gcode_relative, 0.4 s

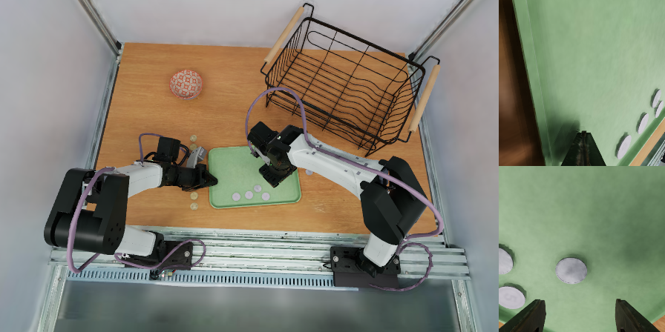R 239 -40 46, -3 -2 -100, 68 -73 0, 45. L 224 156 14, 8 -73 -68, 6 -67 74, 0. Camera 16 48 823, 31 0 -95, 3 -100 1

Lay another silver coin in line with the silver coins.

T1 G91 G1 X-0.5 Y0.8 Z-23.1 A-0.3 B-0.2 C0.6 S45.9
T2 G91 G1 X0.2 Y0.8 Z0.0
